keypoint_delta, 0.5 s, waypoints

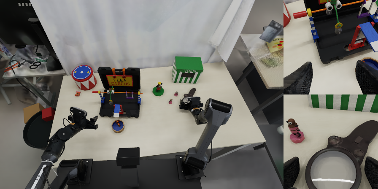R 332 929 545, -10 49 86, 99 0 11, 89. L -282 756 344, 25 64 72, 95 0 -33, 60. Camera 950, 0 84 54, 100 0 0

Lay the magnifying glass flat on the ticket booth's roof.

R499491500527500504475500498 L500500500504500498495501501
